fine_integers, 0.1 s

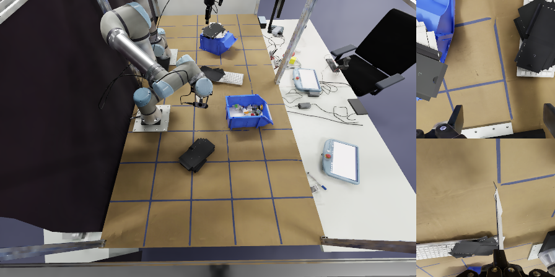R 378 -380 273, -9 65 -75, -98 7 17, 1. L 431 261 369, -9 3 -100, -17 -99 -2, 87. Camera 421 -1131 1018, 0 49 -87, 100 -1 -1
37847,-37971,27343,-17314,19742,8178,114,43104,26084,36886,-31008,2660,1374,8706

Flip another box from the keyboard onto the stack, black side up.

38303,-47683,24019,-14426,18642,7526,0,43105,26085,36889,-31008,2660,1373,8704
